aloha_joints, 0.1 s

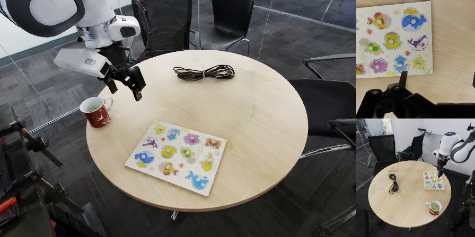R joints -12 21 6 -140 -10 162 -18, 489 -40 230, 2 -2 -100, -35 94 -3, 89. Camera 341 -493 589, 39 56 -73, 75 -65 -9
[-0.203, 0.363, 0.100, -2.436, -0.180, 2.830, -0.321, 1.00]

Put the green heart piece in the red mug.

[-0.363, 0.419, 0.130, -2.315, -0.139, 2.744, -0.558, 1.00]
